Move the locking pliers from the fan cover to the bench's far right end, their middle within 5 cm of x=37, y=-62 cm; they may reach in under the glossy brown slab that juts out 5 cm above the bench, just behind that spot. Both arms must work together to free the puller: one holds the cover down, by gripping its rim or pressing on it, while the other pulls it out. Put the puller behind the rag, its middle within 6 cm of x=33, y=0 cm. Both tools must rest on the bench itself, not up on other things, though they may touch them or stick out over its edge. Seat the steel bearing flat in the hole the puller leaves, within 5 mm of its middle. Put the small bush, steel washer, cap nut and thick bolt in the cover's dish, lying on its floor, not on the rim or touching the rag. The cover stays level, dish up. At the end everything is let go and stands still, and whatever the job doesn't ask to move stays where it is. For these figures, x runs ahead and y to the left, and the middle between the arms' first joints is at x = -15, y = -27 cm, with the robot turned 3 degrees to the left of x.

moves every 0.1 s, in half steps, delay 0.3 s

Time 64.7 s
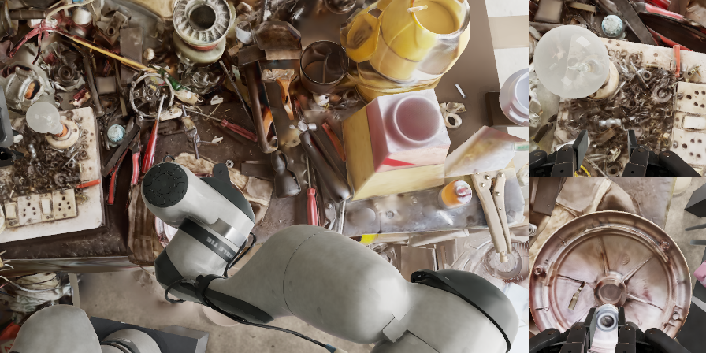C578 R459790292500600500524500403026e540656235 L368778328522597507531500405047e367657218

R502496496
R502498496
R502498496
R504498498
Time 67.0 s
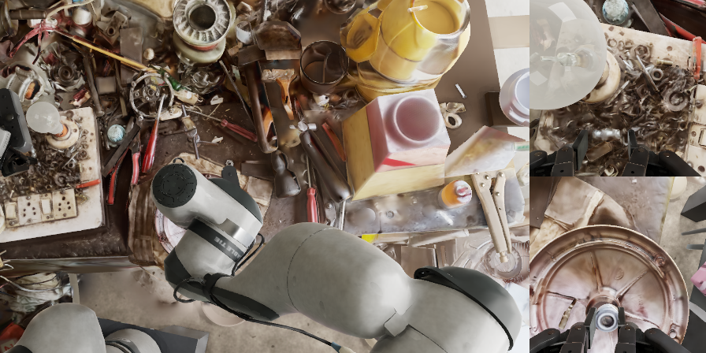C578 R464794291502600499524498403026e540656236 L370791328519598507535500406047e365659225

R499522508 L511510507
R499518508 L509508507
R499514510 L509508507
R499514510 L509508507
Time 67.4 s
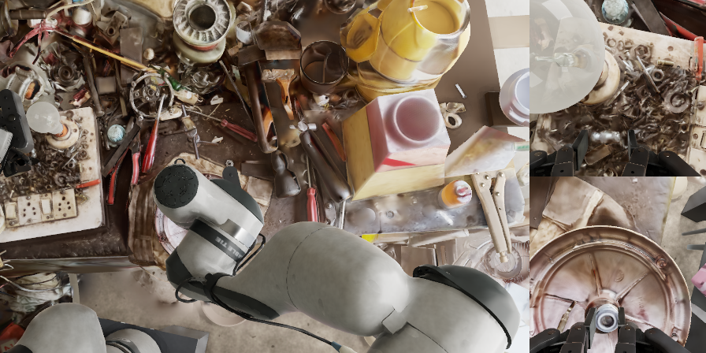C578 R464795291502600499524498403026e540657236 L370792328519598507535500406047e365660226

R500514506 L509506507502500496460
R500514504 L506504506502500498460
R502512500 L502502504502500498460
R502512500 L500502500500500500467
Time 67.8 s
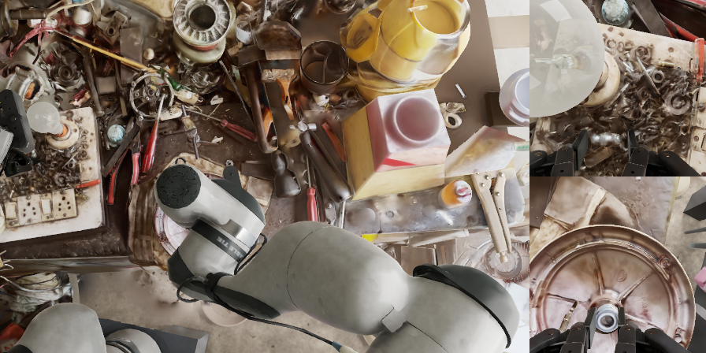C578 R464795292500600500524500403026e540657236 L371792328520598508535500406043e364660225

R504512498 L500502500500500500468
R504512498 L500502500500500500468
R504512498 L500502500500500500468
R504512498
